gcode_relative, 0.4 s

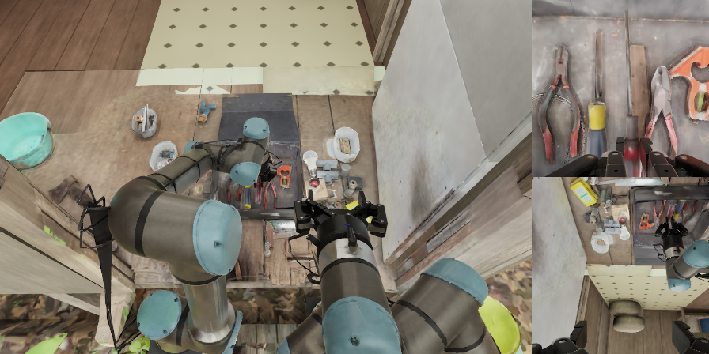R 146 -164 566, 86 -10 -50, 9 100 -5, 87. L 469 -6 77, 0 0 -100, 1 -100 0, 20. Camera -145 -39 1086, 54 1 -84, 0 -100 -1

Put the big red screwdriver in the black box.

T2 G91 G1 X-0.1 Y0.2 Z-13.2 A0.0 B0.0 C0.0 S0.0
